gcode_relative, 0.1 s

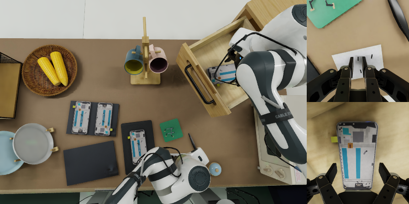R 692 -311 226, -1 1 -100, 99 15 -1, 88. L 321 -116 24, -1 1 -100, -24 -97 -1, 20. Camera 468 28 873, 16 -4 -99, -2 -100 3

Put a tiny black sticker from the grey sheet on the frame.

T1 G91 G1 X0.0 Y0.0 Z0.0 A0.0 B0.0 C0.0 S87.2
T2 G91 G1 X-0.1 Y0.3 Z-1.0 A0.0 B0.0 C0.0 S20.4
